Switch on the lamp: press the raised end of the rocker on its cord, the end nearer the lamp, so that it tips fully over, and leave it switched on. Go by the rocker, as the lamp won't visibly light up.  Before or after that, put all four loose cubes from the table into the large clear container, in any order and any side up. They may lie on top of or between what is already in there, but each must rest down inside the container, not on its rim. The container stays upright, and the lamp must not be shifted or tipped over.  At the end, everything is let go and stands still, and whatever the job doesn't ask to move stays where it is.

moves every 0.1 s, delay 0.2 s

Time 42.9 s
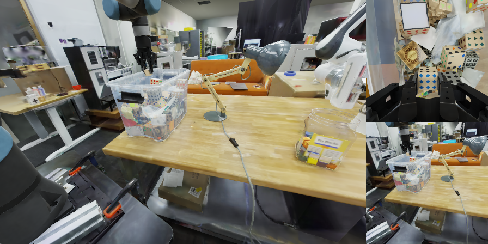C529 R454530451499600500594501465028

R495530504
R497523502
R499513500
R499508500
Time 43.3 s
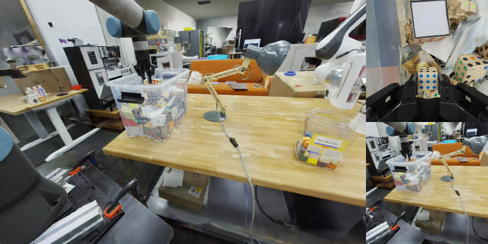C529 R449543456500600501594501465028

R499505500
R499504500
R499504500
R499504500
R499503500
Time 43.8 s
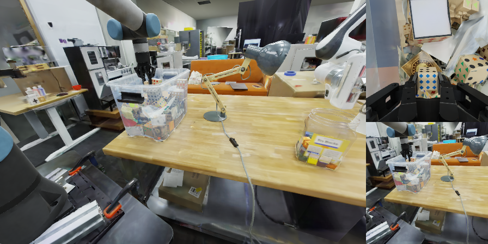C529 R449545456499600500594501465028

hold
hold
hold
R500500500500500500517
R500500500500500500517
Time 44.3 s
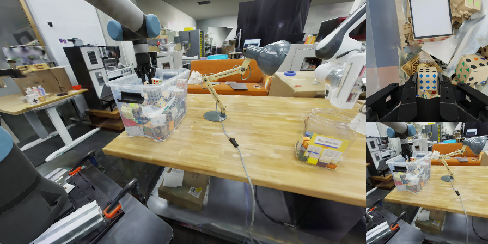C529 R449546456499600500594501465028

R502489499500500500517
R504479499500500500512
R517461494500500500540
R530451489500500499540
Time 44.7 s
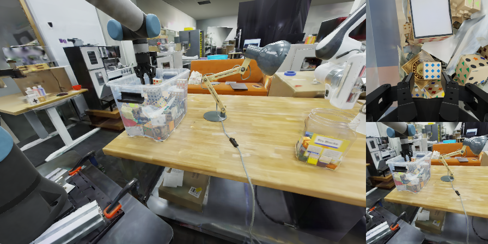C529 R449544456499600500594501465045

R549450481500498499539
R558456476501496499526
R566468471501494500513
R568474469501494500500
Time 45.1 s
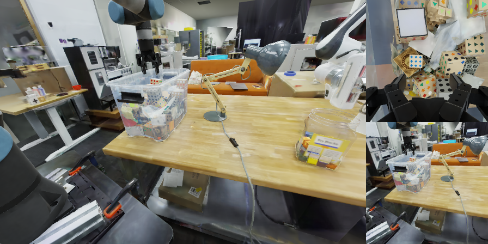C529 R460530452499600499594500466078

R569485466500493500500
R569490465501492499500
R568499463501491499500
R568503463501491499500
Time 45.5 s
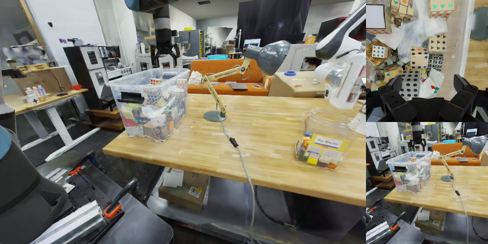C529 R484524441499600499597501475084

R566512461500491500500
R564518461500491500500
R561525460500491500500
R559529460500490499500
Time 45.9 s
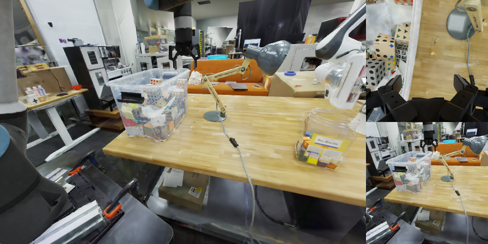C529 R508526427499600500599501486084

R556535460500490500500
R554539460500490500500
R550544460500491500500
R547547460500491500500
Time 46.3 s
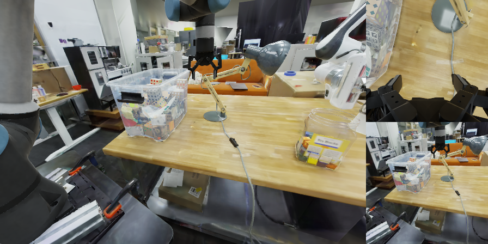C529 R529538414499600500600501499084

R542551461500492500500
R540553461500492500500
R535557463500493500500
R533560464500493500500
